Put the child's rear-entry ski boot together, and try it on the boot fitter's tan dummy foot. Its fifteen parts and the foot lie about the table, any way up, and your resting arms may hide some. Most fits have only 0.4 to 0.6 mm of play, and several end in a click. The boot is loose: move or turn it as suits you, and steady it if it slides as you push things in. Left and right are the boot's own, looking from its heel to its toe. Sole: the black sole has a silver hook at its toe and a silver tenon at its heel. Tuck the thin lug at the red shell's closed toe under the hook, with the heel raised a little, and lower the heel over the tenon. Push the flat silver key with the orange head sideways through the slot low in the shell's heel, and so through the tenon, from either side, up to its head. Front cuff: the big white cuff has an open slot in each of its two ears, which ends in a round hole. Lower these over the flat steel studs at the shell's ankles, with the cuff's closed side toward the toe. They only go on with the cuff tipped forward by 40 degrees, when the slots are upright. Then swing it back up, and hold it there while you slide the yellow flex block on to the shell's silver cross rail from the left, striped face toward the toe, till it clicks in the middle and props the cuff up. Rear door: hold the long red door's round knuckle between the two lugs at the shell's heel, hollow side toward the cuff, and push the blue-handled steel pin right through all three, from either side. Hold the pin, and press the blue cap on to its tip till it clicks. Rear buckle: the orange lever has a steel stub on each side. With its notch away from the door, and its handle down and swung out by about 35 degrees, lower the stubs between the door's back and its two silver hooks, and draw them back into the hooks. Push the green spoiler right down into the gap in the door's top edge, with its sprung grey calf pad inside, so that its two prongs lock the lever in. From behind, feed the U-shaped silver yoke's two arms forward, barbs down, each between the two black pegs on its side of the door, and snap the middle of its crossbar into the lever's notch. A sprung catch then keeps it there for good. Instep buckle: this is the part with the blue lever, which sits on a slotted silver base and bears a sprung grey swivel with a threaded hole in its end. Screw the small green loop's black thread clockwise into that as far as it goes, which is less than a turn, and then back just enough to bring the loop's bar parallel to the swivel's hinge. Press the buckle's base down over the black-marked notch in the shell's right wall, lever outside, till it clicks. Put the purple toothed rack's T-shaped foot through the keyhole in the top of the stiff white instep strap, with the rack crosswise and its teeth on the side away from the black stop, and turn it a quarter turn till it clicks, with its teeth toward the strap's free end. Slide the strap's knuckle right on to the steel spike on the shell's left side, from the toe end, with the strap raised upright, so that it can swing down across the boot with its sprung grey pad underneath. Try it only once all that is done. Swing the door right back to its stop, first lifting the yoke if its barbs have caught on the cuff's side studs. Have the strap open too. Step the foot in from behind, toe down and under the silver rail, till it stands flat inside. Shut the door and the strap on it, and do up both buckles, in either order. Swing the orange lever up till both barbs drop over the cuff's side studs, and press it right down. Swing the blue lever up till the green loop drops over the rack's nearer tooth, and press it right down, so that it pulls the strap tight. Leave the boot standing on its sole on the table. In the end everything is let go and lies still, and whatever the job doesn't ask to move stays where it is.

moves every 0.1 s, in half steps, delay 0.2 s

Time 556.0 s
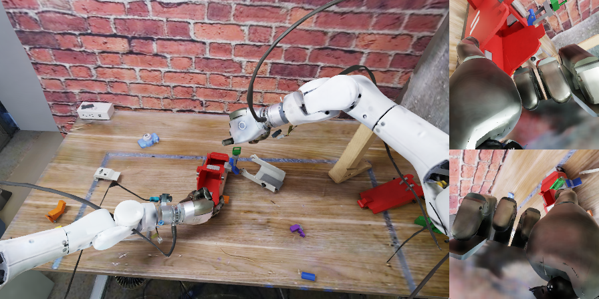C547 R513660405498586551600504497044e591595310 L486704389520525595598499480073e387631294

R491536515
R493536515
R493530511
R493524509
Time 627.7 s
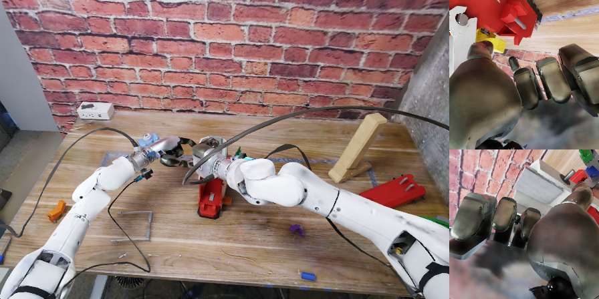C547 R493667395519557580597503475093e592626299 L473685413577564497511492599033e411648299

R530506442492514505460 L470504502502498522521
R533508425490518505465 L466500502504498526511
R522508450492512503485 L476498502503498516500
R525508452492510503494 L476500502501498516500
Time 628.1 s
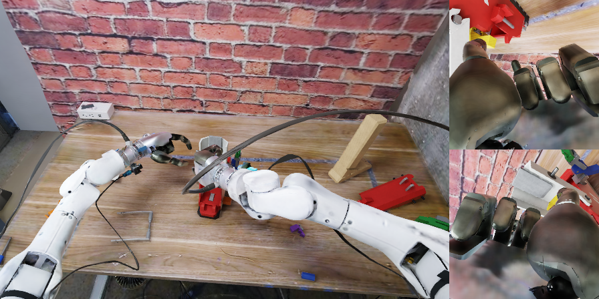C547 R497666384524560576594505467040e596627295 L467684414568574499511491599053e405647296

R538506445492516505500 L470506502502498522500
R543508433492520507500 L466500502504498526500
R527512452492512503500 L478498502503500516500
R540516469492512503500 L478502502501500516500
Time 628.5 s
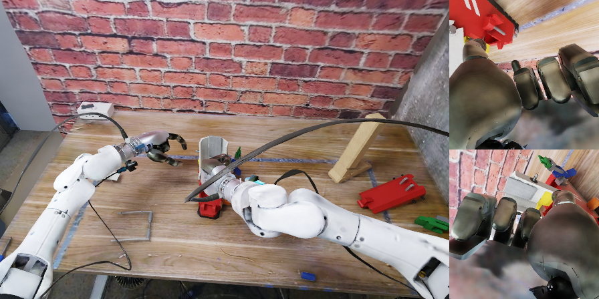C547 R503665375529564571590507457036e600628290 L463685414558582501511491599053e402646295

R563512479492518505500 L472506502502498524500
R579514478490522505500 L468498504504498526500
R551514484492514503500 L480494503503500516500
R554512494494514502500 L478502502501498516500
